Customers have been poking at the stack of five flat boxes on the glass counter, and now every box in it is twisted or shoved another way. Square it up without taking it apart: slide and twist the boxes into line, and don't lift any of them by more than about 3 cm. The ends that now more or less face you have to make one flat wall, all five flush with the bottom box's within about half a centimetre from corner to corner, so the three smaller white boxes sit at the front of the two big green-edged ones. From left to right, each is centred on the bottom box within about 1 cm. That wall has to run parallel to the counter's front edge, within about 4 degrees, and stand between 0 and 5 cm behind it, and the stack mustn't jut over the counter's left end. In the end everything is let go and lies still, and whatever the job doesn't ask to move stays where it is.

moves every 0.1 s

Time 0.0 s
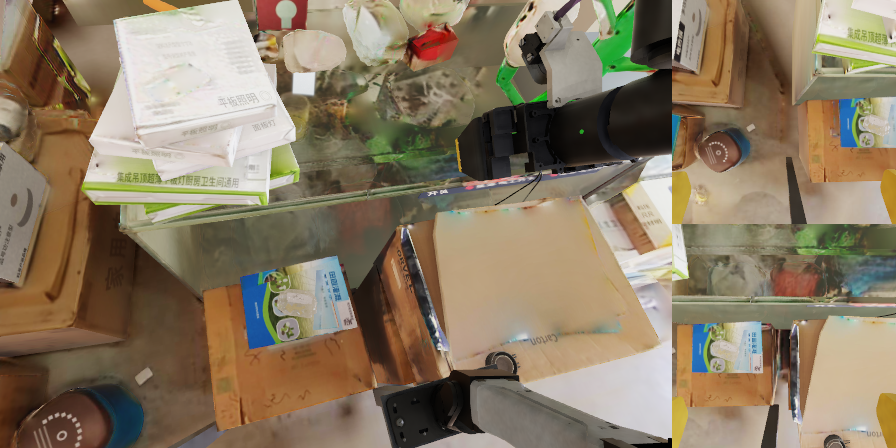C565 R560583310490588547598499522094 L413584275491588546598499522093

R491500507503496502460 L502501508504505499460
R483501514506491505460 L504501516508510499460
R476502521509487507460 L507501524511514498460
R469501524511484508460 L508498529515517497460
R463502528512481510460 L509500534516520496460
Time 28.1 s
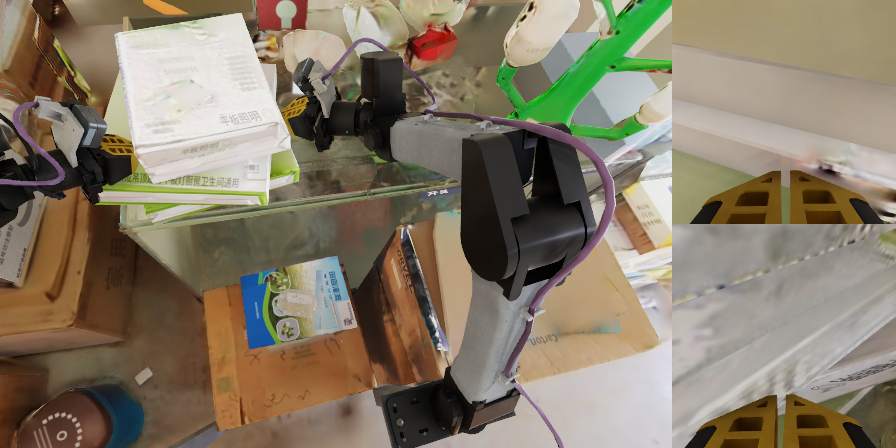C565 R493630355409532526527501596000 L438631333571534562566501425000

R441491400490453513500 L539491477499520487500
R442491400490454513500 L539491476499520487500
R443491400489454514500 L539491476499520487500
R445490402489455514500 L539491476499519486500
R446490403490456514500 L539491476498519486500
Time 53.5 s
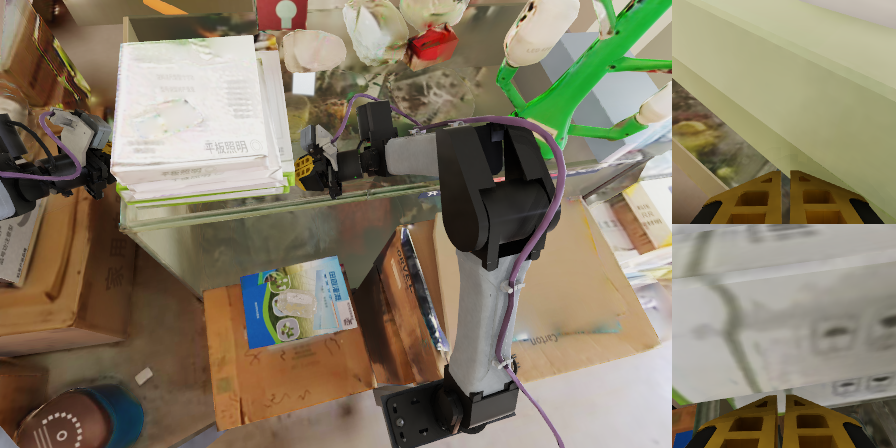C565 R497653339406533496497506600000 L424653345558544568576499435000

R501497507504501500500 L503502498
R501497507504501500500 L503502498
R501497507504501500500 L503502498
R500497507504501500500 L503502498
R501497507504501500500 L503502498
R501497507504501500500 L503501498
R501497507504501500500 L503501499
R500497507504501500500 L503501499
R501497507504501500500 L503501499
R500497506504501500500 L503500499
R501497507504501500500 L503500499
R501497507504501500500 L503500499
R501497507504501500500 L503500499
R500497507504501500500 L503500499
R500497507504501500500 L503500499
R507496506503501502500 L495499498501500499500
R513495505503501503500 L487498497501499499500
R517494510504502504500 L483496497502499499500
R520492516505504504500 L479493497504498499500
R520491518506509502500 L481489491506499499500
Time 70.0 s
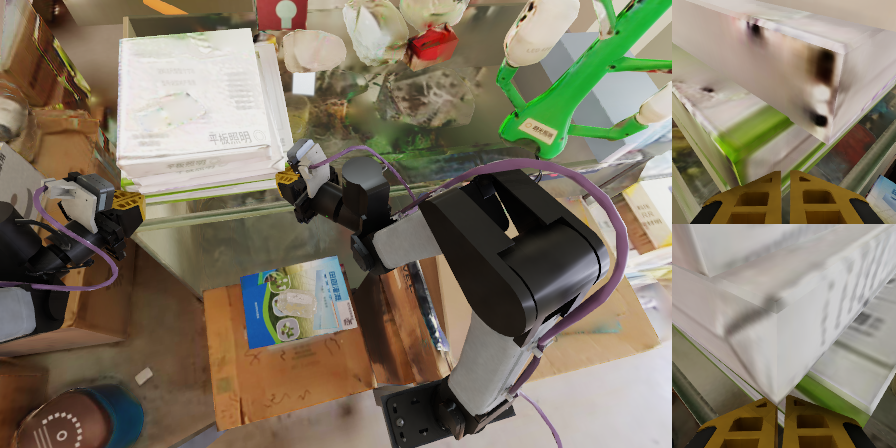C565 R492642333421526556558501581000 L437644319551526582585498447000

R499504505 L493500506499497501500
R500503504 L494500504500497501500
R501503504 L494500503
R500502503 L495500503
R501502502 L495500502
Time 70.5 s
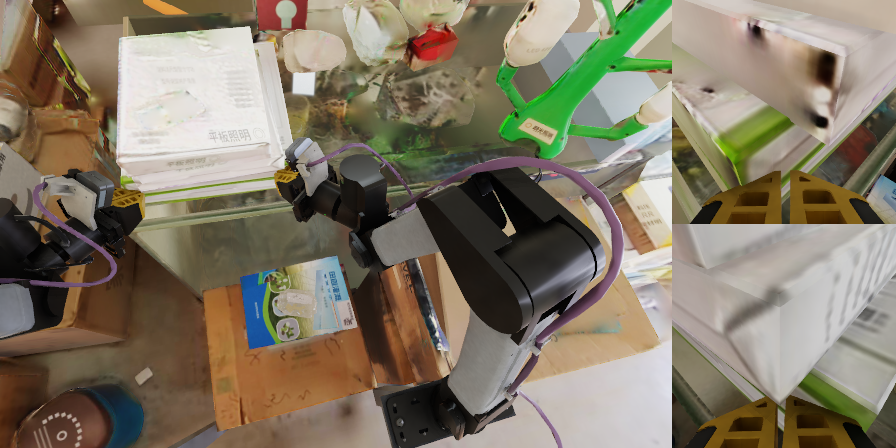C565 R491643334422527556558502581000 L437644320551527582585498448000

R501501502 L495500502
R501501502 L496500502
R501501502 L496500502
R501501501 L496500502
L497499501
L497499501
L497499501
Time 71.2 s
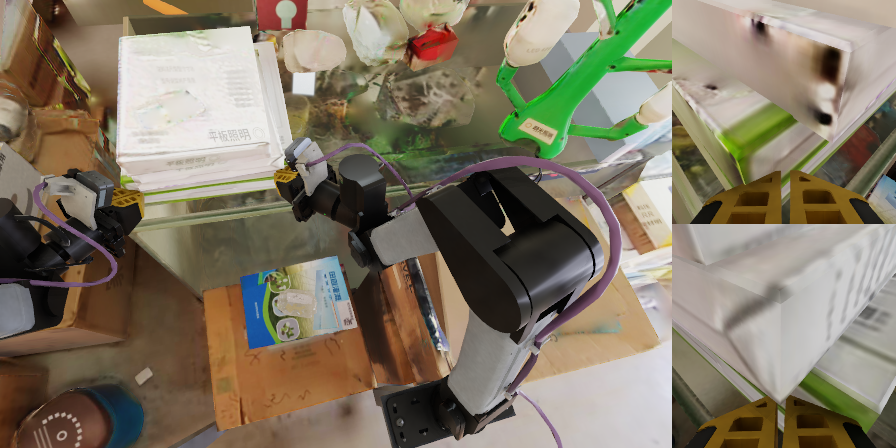C565 R491643334422528556558502581000 L436644320550527582586498449000

L498499501
L498499501
L498498501
L499498501
L499498501
L499498501
L499498501
L499498501
L499498501
R499500500 L497498502
R497500500 L495498503
R497500500 L496498503
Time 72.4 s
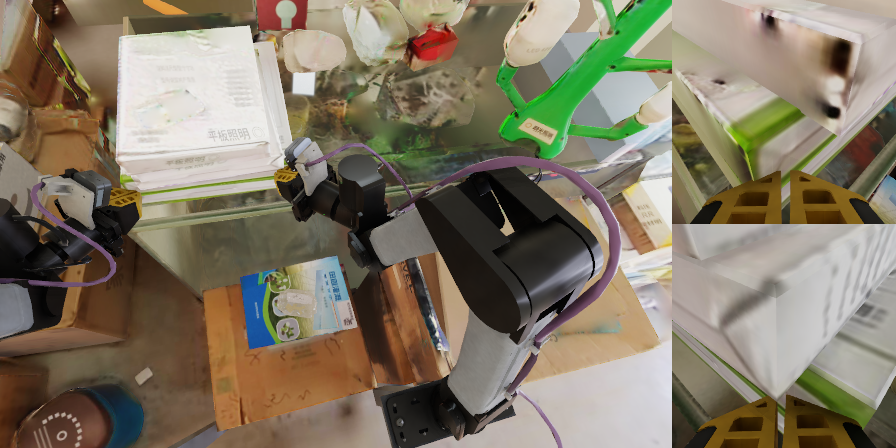C565 R492644334423528557560501580000 L435644320548528583587499450000

R497499499 L498498503
R496498498 L501498501
R496498498 L501498501
R496498498 L501498501
R497498499 L501498501
R498498499 L501498501
R498498499 L501498501
R498498499 L502498500
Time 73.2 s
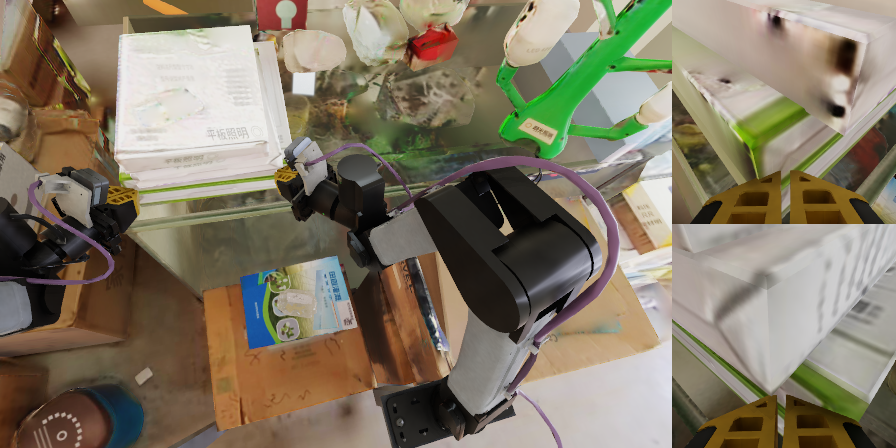C565 R492644335423528558560501580000 L434644321548527583587499451000

R499498499 L503499499
L503499499
R499499498 L503499499
R498499498 L503499499
R498499498 L503499499
L503499499
L503499499
R502493488503500502500 L505494486502502500500
R504486477505501503500 L507488474505502501500
R506486469504501504500 L510487466504501500500
R506483467503501504500 L516487461503501499500
R504474476505502506500 L523486470503502498500
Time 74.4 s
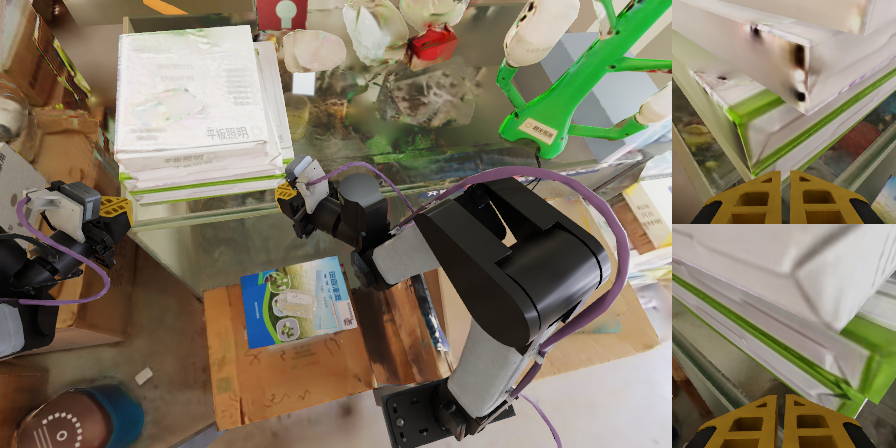C565 R492644326422528556559501581000 L434641314546525585588502452000

R503472482505502506500 L527487476502501496500
R499475490504502506500 L527488488500501495500
R498479496503501505500 L527489494500501494500
R498483499502501504500 L521491497499501494500
R496477505503501504500 L520489501500501495500
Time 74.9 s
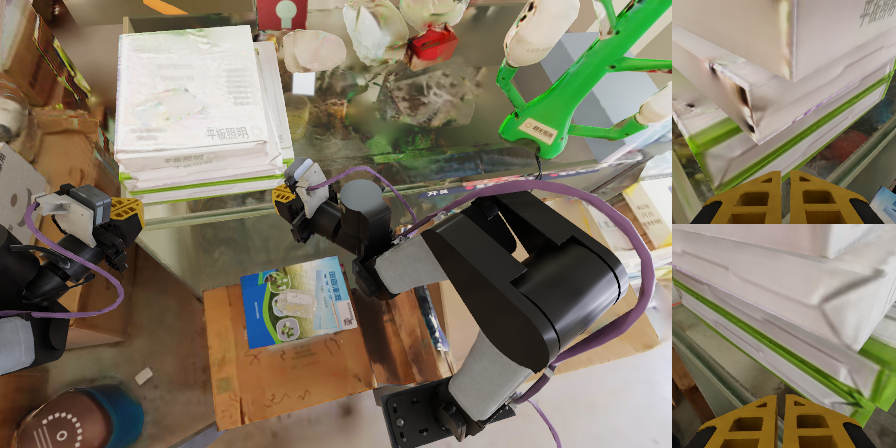C565 R491641323422525557559502581000 L440637313547522586588502452000

R493470510504501505500 L521485505501503496500
R494471509504501505500 L518485504502503497500
R497477505503501504500 L513488500501502497500
R500486500 L509495495499501497500
R501489499 L509496493499501497500
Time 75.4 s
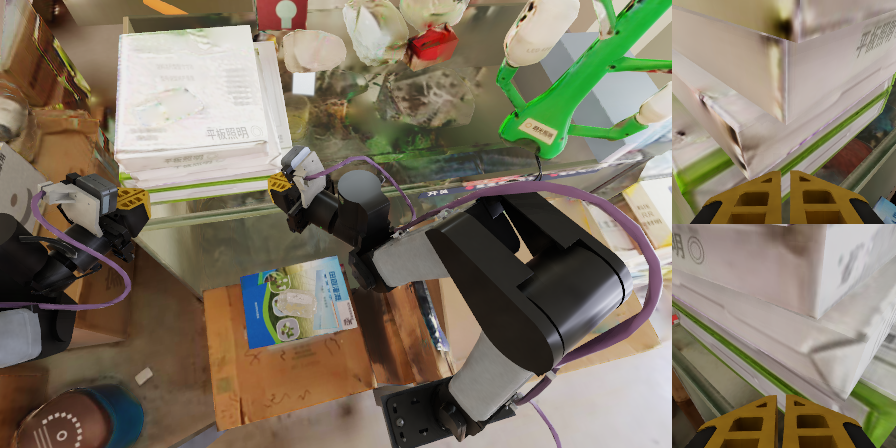C565 R489636326421521558559501581000 L442635316547520586587501451000

R501489499 L510496493499502498500
R501489499 L510496493499502498500
R501490499 L509498493
R501493499 L506503493498501498500
L504507494497501498500
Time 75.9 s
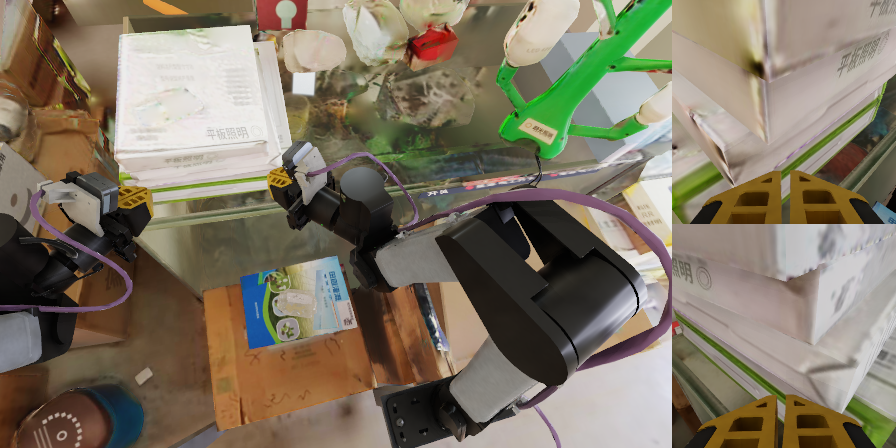C565 R489632326421518558559501580000 L444633315549518586587500451000

R501503499 L502506496
R501504499 L501503499
R500503499 L501502499
R500503498 L501502499
R500503498 L501502499
R501503499
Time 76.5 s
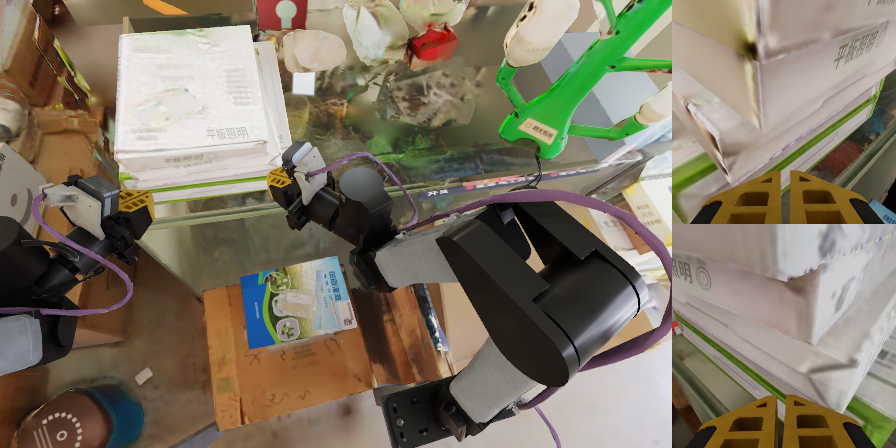C565 R489632326421518559560501580000 L445633315549519585587499451000

R501503499
R501502499
R501502499
R500503502 L499502503
R498503505 L497502505
R497503508 L496502508
R495503511 L495502511
R494503513 L494502514
R492503514 L493502515
R493504512 L493503514
R493505511 L493504513
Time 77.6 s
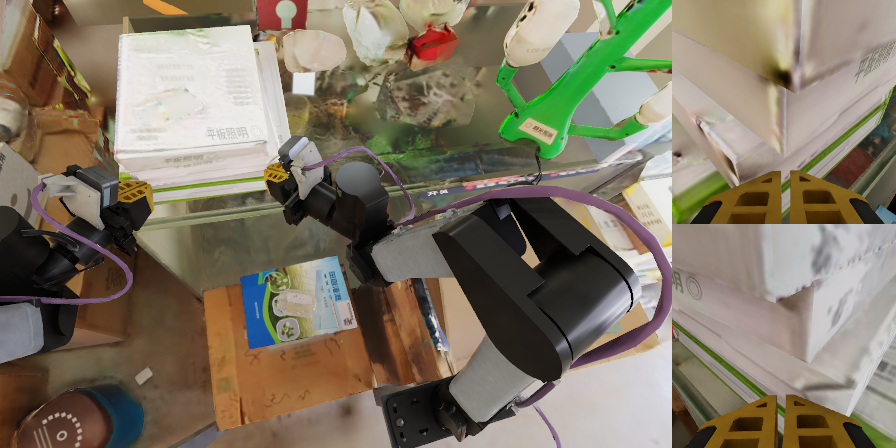C565 R488632328421518559560501580000 L444632318549517586587500450000

R495505510 L494506510497501500500
R494505510 L493507510497500500500
R494505509 L491506513
R494505509 L489505514
R496505509 L489505514
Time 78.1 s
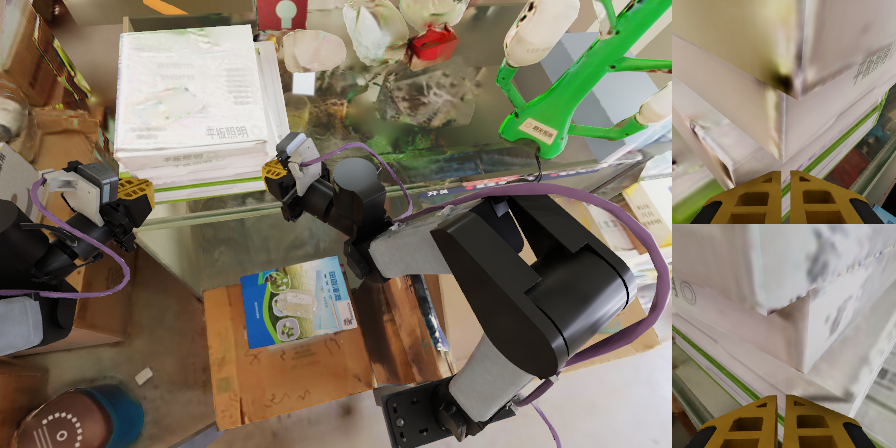C565 R487632330421518559560501580000 L444632319551517584585499448000

R496506508 L490505512
R497505507 L490506510
R496505507 L490506510498498501500
R497504507 L490505510
R497504505 L490505510498497501500
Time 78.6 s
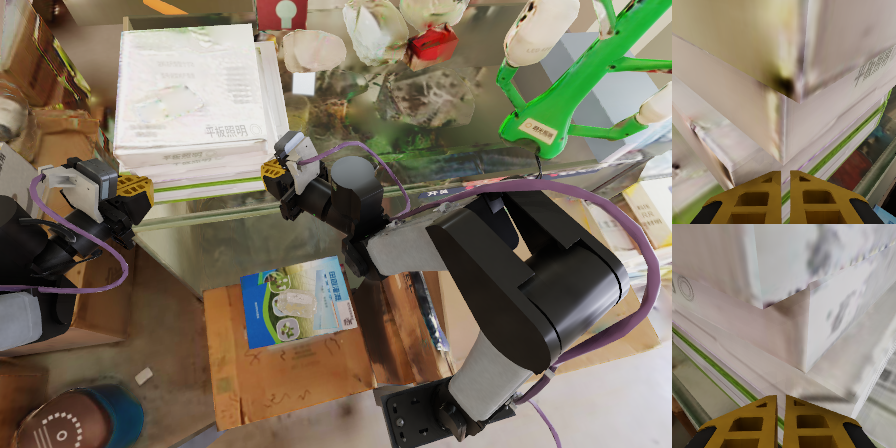C565 R486633331421518558560501580000 L444632320552517584585499448000

R498503504 L491506507498497501500
R499502502 L493507504498497500500
L494506502498497500500
L495505501
L496502501
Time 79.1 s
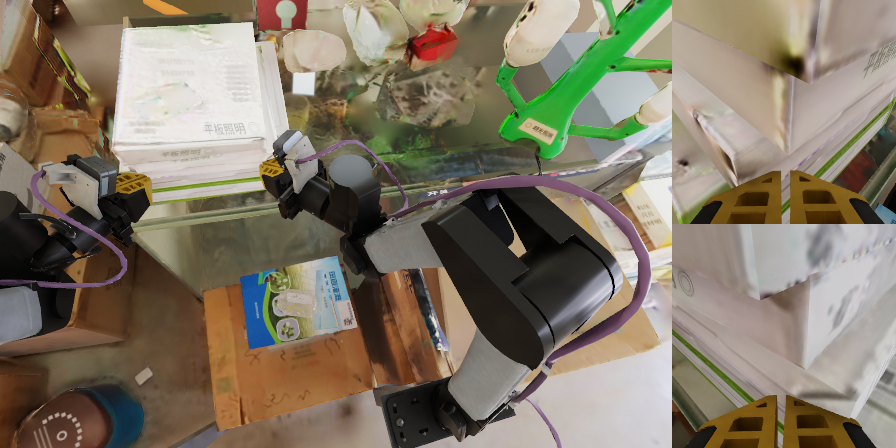C565 R486633331421519558559501580000 L442634322551519584586499448000

L497500501
L498500501
L498499501
L498499501
L498499501
L498499501
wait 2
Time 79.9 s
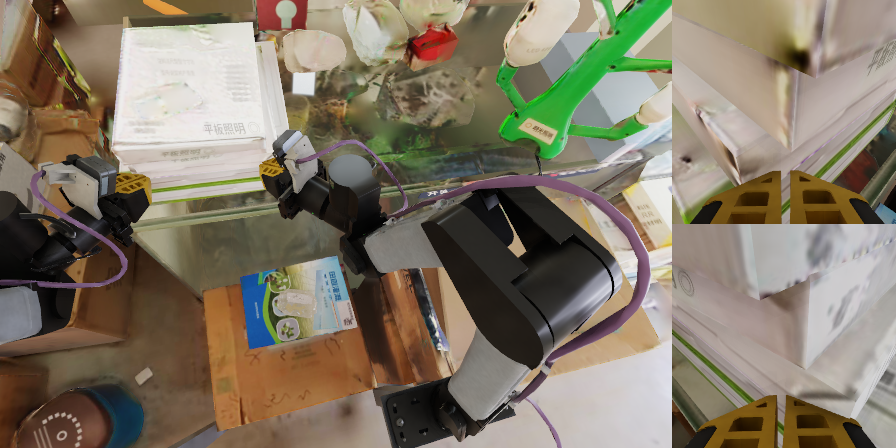C565 R486633331421519558559501580000 L442634322550519584586498449000

hold
R500501492500492500500 L502500494501506500500
R500501485500484500500 L505500487501511499500
R500502479500478500500 L508501481501517499500
R500502474500473500500 L515501475501522498500
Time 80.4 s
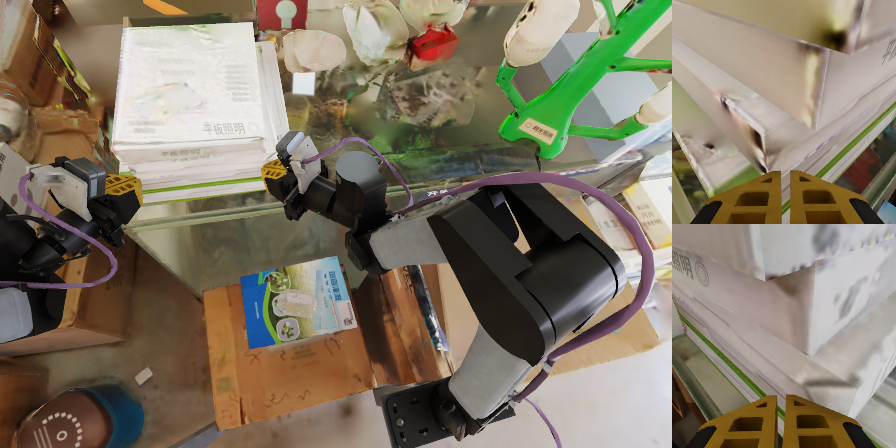C565 R487634329415519550551503586000 L438634321550519584586499449000

R501501470501472500500 L523500469502528497500
R503500469501472501500 L527499465502531496500
R504499468501473502500 L527498462503532495500
R505497467502473503500 L527497460503532494500
R505497468501475503500 L526495460504531493500
